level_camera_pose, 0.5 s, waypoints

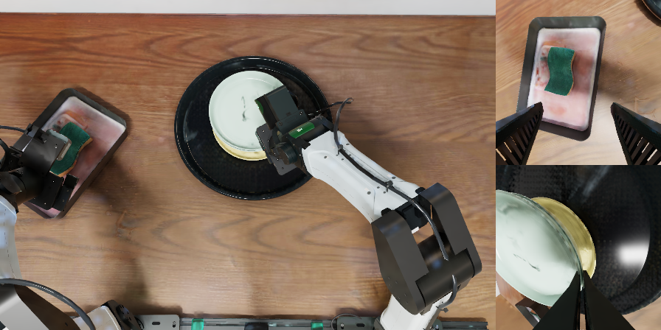R 50 816 327, -17 92 35, 45 39 -80, 4. L -379 762 249, 4 87 49, 89 19 -41, 85. Camera 885, 0 94 33, 100 0 0
R512704332483592535545539420004 L405690312504587549589519459085

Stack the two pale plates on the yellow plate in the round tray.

R513711331486594530546533418036 L405690312504587549589519459086
